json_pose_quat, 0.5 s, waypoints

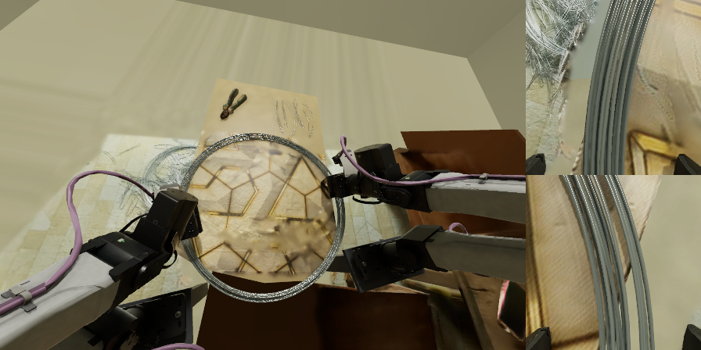R 244 -254 14, 51 5 -86, 9 -100 -1, 66. L 211 225 15, 52 4 -85, 7 -100 0, 65. Camera 60 79 504, 44 -19 -88, -21 -97 11
{"right": {"position": [0.244, -0.254, 0.014], "rotation": [0.016, -0.963, -0.040, -0.265], "gripper": 0.066}, "left": {"position": [0.211, 0.225, 0.015], "rotation": [0.009, -0.962, -0.034, -0.271], "gripper": 0.065}}

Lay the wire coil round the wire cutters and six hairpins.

{"right": {"position": [0.243, -0.259, 0.012], "rotation": [0.015, -0.964, -0.040, -0.262], "gripper": 0.004}, "left": {"position": [0.208, 0.229, 0.013], "rotation": [0.014, -0.963, -0.033, -0.266], "gripper": 0.003}}
